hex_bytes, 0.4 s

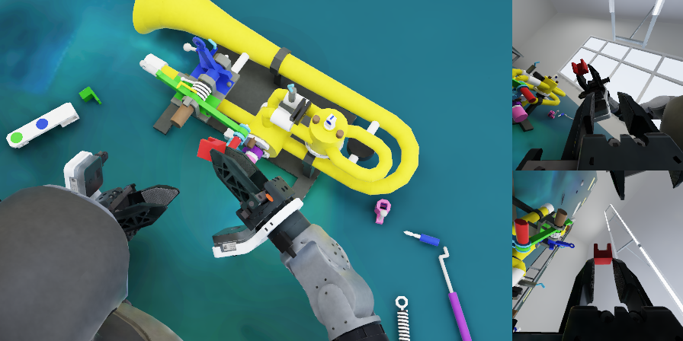R -39 728 300, -66 -14 74, -39 -78 -49, 23. L -111 748 251, 85 -52 8, -30 -61 -73, 32. Camera 949, 0 93 36, 100 0 0

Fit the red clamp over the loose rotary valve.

70366A8BDB6492F8BCEB27FD8028028068028029D4
